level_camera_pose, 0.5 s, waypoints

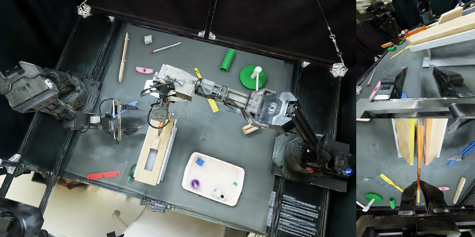R -34 811 287, 2 100 0, -97 2 24, 4. L -142 868 226, 97 23 8, -1 37 -93, 61. Camera 936, 0 97 25, 100 0 0
R492703322502600500403502524004 L465717307597523508499537407061

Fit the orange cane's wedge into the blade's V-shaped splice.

R491704321501600500403501524000 L465717306597523508499537407061
